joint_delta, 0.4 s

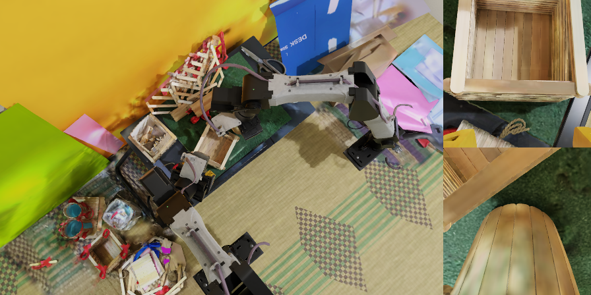R joints 48 128 114 -72 6 -33, 314 14 273, 12 -1 -99, 98 -16 12, 79. L joints 2 74 42 -37 43 56, 263 211 291, 29 -66 -69, -89 -46 6, 48. Camera 85 269 1184, 21 -16 -96, -62 -79 0

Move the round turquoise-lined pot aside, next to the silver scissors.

R501503485499517507490 L500500500500500500499
